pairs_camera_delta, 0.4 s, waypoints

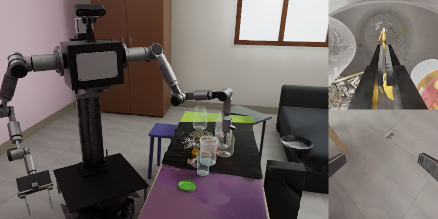R -582 470 1361, 40 82 -40, -86 19 -47, 92. L 363 193 1736, 1 94 35, -17 34 -92, 3. Base. Camera 860, 0 -94 -34

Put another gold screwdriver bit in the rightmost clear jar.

R: position x=+0 y=+0 z=+0 | L: position x=+0 y=+0 z=-1 rotation rx=-0.3 ry=-0.2 rz=+0.2 grip=+13
